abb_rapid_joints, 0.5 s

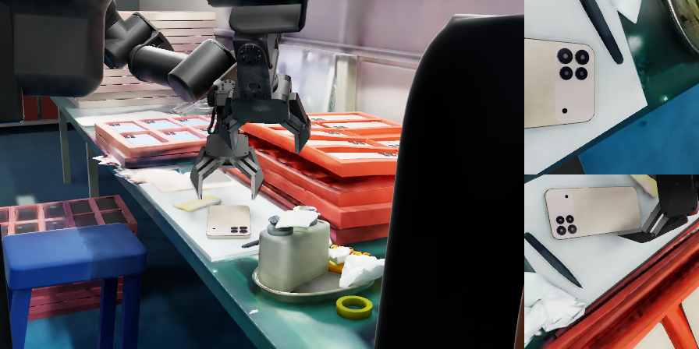R joints -9 -114 57 -142 -56 7 4, 226 -275 190, 29 47 -84, 85 -53 -1, 89. L joints -35 29 -78 -106 -1 35 -49, 234 -83 50, -24 -57 -79, -93 38 1, 91. Camera -166 -1130 403, 40 88 -26, 91 -41 1
T_ROB_R: MoveAbsJ [-8.6,-114.0,56.8,-142.3,-56.2,6.5,3.7], vmax, fine, tool0;
T_ROB_R: g_MoveTo 88.7;
T_ROB_L: MoveAbsJ [-34.5,29.3,-77.8,-106.5,-0.6,35.0,-49.2], vmax, fine, tool0;
T_ROB_L: g_MoveTo 91.3;

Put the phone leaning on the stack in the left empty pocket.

T_ROB_R: MoveAbsJ [-8.6,-114.0,56.9,-142.1,-56.2,6.5,3.7], vmax, fine, tool0;
T_ROB_R: g_MoveTo 89.4;
T_ROB_L: MoveAbsJ [-33.6,26.1,-78.9,-102.1,-2.2,33.4,-47.2], vmax, fine, tool0;
T_ROB_L: g_MoveTo 92.1;
